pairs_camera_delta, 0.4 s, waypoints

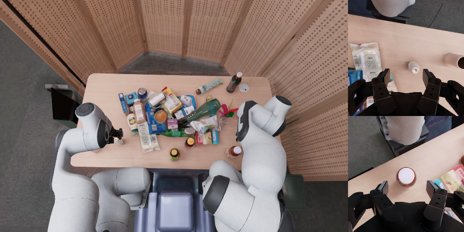R 384 147 949, -19 65 74, -88 -45 17, 67. L -328 120 942, 1 44 90, -99 13 -5, 57. Camera 1154, 0 -36 -93

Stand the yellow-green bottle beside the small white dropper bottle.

R: position x=+0 y=+0 z=+0 rotation rx=+0.1 ry=-0.1 rz=+0.0 | L: position x=+146 y=+9 z=-4 rotation rx=-3.6 ry=+9.3 rz=+26.1 grip=+1
